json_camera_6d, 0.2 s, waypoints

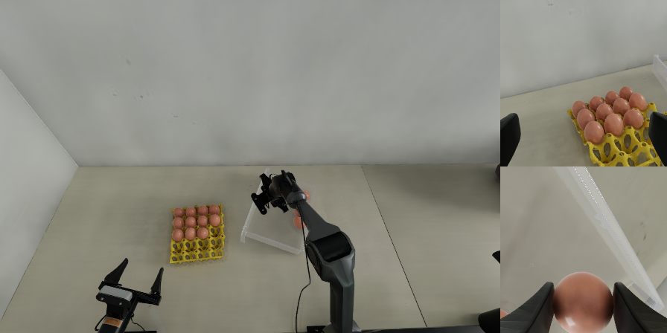R 79 121 992, -12 31 94, -54 -82 20, 43. L -309 294 720, 17 -68 71, 97 25 1, 99. Camera 968, 3 -63 -78
{"right": {"position": [0.079, 0.121, 0.992], "rotation": [-0.835, 0.482, -0.265, -0.538, -0.818, 0.205], "gripper": 0.043}, "left": {"position": [-0.309, 0.294, 0.720], "rotation": [0.183, -0.687, -0.703, 0.968, 0.252, 0.006], "gripper": 0.099}}

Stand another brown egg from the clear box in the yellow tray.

{"right": {"position": [0.043, 0.130, 0.975], "rotation": [-0.872, 0.305, -0.384, -0.398, -0.897, 0.191], "gripper": 0.038}, "left": {"position": [-0.309, 0.294, 0.720], "rotation": [0.181, -0.688, -0.703, 0.968, 0.251, 0.004], "gripper": 0.099}}
